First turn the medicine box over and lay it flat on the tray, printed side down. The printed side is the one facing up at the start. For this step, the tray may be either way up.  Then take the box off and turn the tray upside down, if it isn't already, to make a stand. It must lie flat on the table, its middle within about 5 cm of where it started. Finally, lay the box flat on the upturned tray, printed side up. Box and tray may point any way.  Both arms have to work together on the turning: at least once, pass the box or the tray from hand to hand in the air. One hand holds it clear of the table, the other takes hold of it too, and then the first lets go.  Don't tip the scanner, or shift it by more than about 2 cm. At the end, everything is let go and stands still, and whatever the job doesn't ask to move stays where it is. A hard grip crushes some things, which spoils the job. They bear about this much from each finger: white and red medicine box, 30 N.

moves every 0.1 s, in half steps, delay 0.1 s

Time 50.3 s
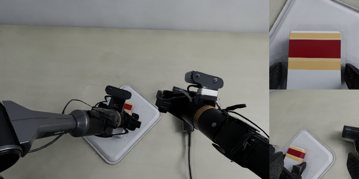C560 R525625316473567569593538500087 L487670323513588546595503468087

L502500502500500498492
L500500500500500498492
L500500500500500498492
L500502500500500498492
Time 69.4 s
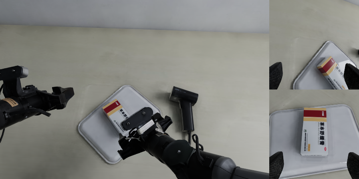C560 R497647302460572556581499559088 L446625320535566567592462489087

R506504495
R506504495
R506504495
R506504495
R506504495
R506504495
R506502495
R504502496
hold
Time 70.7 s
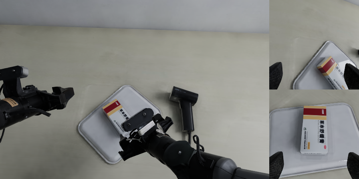C560 R498648302460573556581499559088 L446625320535566567592462489087

done
